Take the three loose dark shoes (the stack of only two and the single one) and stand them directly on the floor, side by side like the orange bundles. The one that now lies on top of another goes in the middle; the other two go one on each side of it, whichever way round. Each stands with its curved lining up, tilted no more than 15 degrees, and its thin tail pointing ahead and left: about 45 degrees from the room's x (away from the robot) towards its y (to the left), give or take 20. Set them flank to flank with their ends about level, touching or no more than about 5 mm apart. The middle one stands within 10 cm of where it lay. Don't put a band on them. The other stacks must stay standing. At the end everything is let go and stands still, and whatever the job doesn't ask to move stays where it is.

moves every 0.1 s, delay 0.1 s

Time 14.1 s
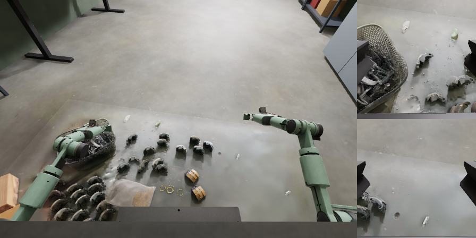C550 R606688409498566575600502501077e611645270 L393698398504565576600497498077e386647256 E500550

B520496497
B515497498
B511498499
B506498499
hold
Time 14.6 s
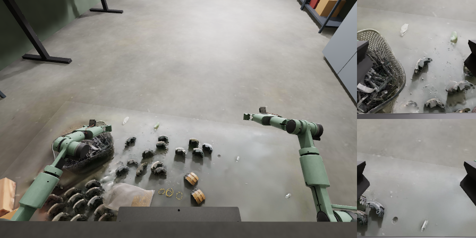C550 R609684411497566575600502502077e615641271 L396693398503565576600497498077e389643257 E500550

hold
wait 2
L506501501500502500500e501500502
L523505502498506501500e502499507
L546510503496512502500e504499515
L567514503495518503500e507498522
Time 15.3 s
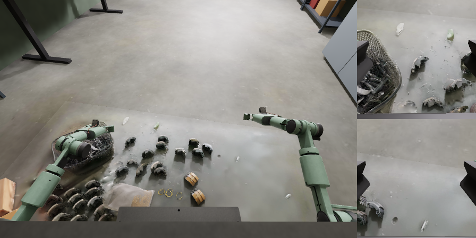C550 R605684409498566575600502502077e611641270 L402696398509568573599499489077e387642259 E500550

L583517500494523505500e509497527
L596518494494528507500e512495533
L601519486494532508500e514493536
L600520478494535510500e516491540
L593521471495537512500e517488542
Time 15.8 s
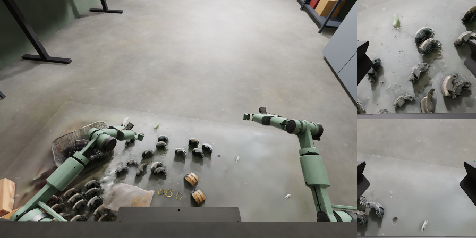C550 R605684409498566575600502502077e611641270 L446705393531577556582507444077e392640274 E500550

L583521464495538514500e519485543
L567521460496539515500e520482543
L550520461496539516500e521480542
L532520464497537517500e522477541
L516517471498535517500e522476538
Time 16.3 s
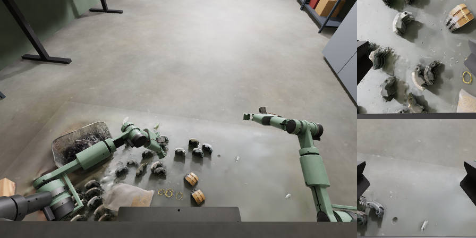C550 R605684409498566575600502502077e611641270 L482718373536591522520516403077e402631295 E500550

L501515477498533518500e522475534
L490510486498529517500e521475531
L483505493498525515500e519476527
L480502499498522514500e517477523
L479499503498518512500e516479519
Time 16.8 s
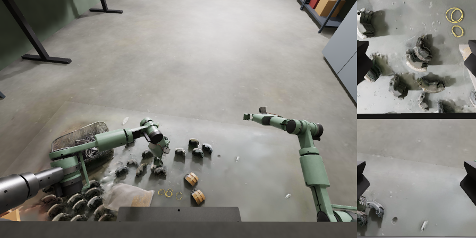C550 R605684409498566575600502502077e611641270 L477725363511599503457507410077e412619311 E500550

L481496506499513510500e512483515
L485496506499509507500e508488510
L492497504499506504500e505493506
L497498501e501497502
hold
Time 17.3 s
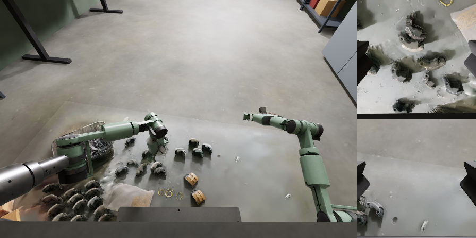C550 R605684409498566575600502502077e611641270 L471724365500600500444500417077e417613317 E500550

hold
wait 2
L501506501500500500494
L503512501500499501494
L505513500500499501495
L506512500500500501500
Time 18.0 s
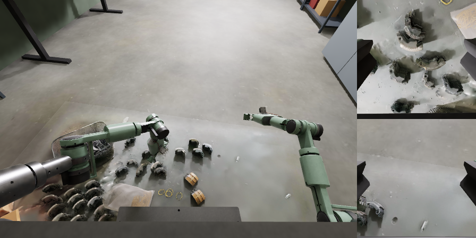C550 R605684409498566575600502502077e611641270 L471727365499600500444499417071e422612316 E500550

L504513501499500501500
L505513501499500501500
L506509501
L508508500500500501500
L505511500
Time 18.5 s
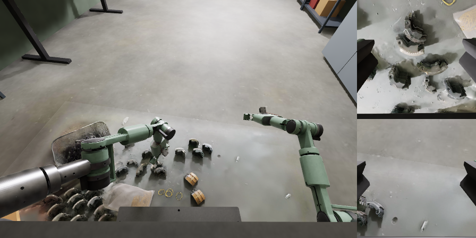C550 R605683409498567575600502502077e611643270 L474734365497600499444498417071e440609311 E500550

R501502501 L504515501499500502500
R500501500 L503516502
R500498500 L503516502499500501500
R500495500 L503516501499500502500
R501493500 L503512501
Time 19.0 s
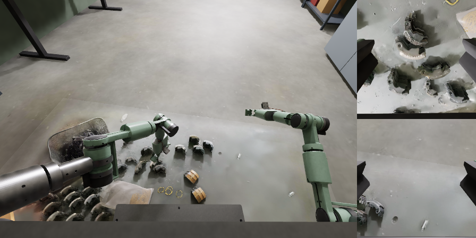C550 R605678406497567574600502502077e611644269 L475733363494600498444495417071e442609309 E500550

R500492499 L503513501500500501493
R500492499 L504514502500500501493
R500491500 L503515502499500502494
R500492499 L503516502
R500493499 L504516501
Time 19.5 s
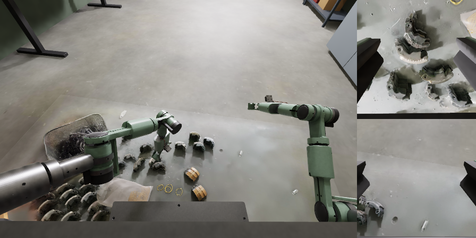C551 R604666409497567575600502502077e610642276 L475727367492600498444493417063e442606313 E500550

R500493499 L504516501499500502500
R500491499 L503512501
R501491500 L502512502
R500491499 L503514502499500501500
R500491499 L504515501499500502500
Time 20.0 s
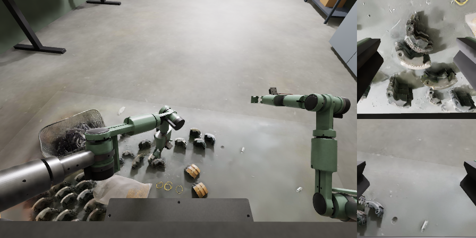C551 R606653409497567575600502502077e613639282 L479720367490599497444491417063e445603314 E500550

R500491500 L504515502
R501492499 L503515502
R500492499 L503514501499500502500
R500491499 L503513501
R500491499 L502508501
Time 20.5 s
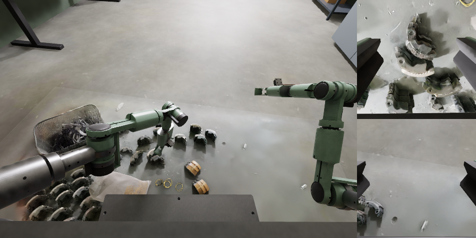C550 R607638411498567575600501501077e612633292 L480712372487599496443489418063e446597320 E500550

R500492499 L502507501499500501493
R500491499 L502508501499500501493
R500492500 L502510501500500501494
R500493499 L502509501
R500493499 L501507501e505504499
